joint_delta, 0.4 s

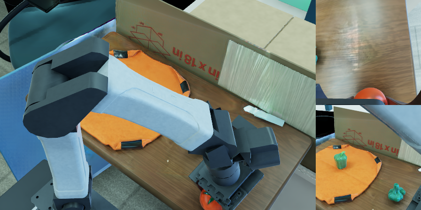R joints -48 93 55 -38 -12 -38, 202 -211 22, 32 -4 -95, -14 -99 -1, 57. Camera -154 -346 759, 50 40 -77, 62 -78 0

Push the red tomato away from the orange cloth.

R490508512504495490498
